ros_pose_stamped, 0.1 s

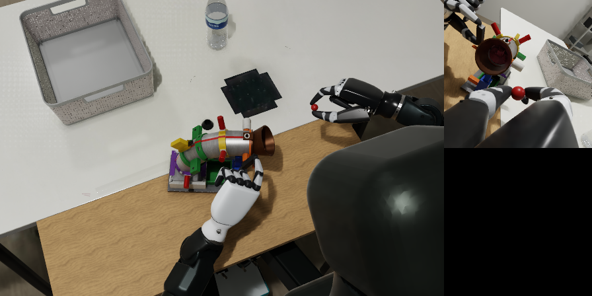R 452 -218 235, 27 92 -29, 87 -10 49, 12, tips -22 58 215, -15 88 209, -21 60 145, -42 70 137, -64 81 133. L 399 -45 193, 70 -71 -10, -25 -37 89, 53, tips 22 78 187, 16 151 183, 26 99 132, 45 106 120, 66 117 112. Camera -4 184 1107, 44 -18 -88, -38 -93 0
right_pose: {position: {x: 0.4518, y: -0.2176, z: 0.2355}, orientation: {x: -0.490, y: -0.636, z: -0.554, w: 0.219}}
right_gripper: {position: 0.0121}
right_thumb: {thumb_x: -0.0216, thumb_y: 0.0583, thumb_z: 0.2152}
right_index: {index_x: -0.0146, index_y: 0.0884, index_z: 0.2087}
right_middle: {middle_x: -0.0210, middle_y: 0.0598, middle_z: 0.1451}
right_ring: {ring_x: -0.0418, ring_y: 0.0699, ring_z: 0.1365}
right_little: {little_x: -0.0639, little_y: 0.0808, little_z: 0.1334}
left_pose: {position: {x: 0.3986, y: -0.0449, z: 0.1930}, orientation: {x: 0.731, y: 0.119, z: 0.389, w: 0.548}}
left_gripper: {position: 0.0535}
left_thumb: {thumb_x: 0.0225, thumb_y: 0.0780, thumb_z: 0.1869}
left_index: {index_x: 0.0164, index_y: 0.1506, index_z: 0.1830}
left_middle: {middle_x: 0.0261, middle_y: 0.0986, middle_z: 0.1321}
left_ring: {ring_x: 0.0453, ring_y: 0.1061, ring_z: 0.1197}
left_little: {little_x: 0.0662, little_y: 0.1166, little_z: 0.1119}

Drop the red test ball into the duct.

right_pose: {position: {x: 0.4375, y: -0.1886, z: 0.2319}, orientation: {x: -0.467, y: -0.671, z: -0.524, w: 0.242}}
right_gripper: {position: 0.0000}
right_thumb: {thumb_x: -0.0215, thumb_y: 0.0576, thumb_z: 0.2154}
right_index: {index_x: -0.0146, index_y: 0.0887, index_z: 0.2089}
left_pose: {position: {x: 0.3989, y: -0.0435, z: 0.1911}, orientation: {x: 0.713, y: 0.150, z: 0.362, w: 0.581}}
left_gripper: {position: 0.0056}
left_thumb: {thumb_x: 0.0225, thumb_y: 0.0779, thumb_z: 0.1869}
